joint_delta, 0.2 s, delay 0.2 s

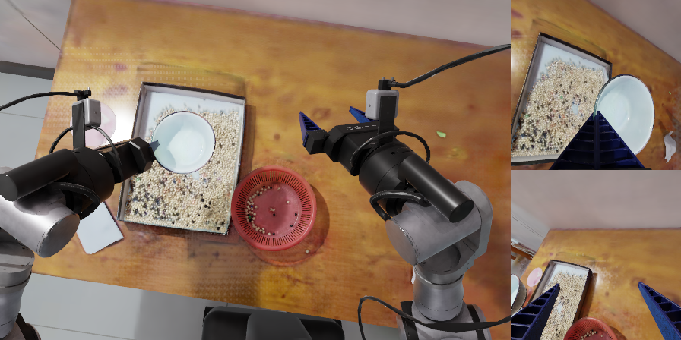R joints -29 -9 8 -127 -24 87 -66, 464 -36 259, 70 46 -54, 29 -88 -37, 103. L joints -5 51 17 -129 67 81 46, 387 269 226, 57 -33 -75, 15 -86 49, 2. Camera 221 70 1002, 17 2 -98, 10 -100 0

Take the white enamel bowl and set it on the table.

R322495644618414522729500 L500500500500500500500498
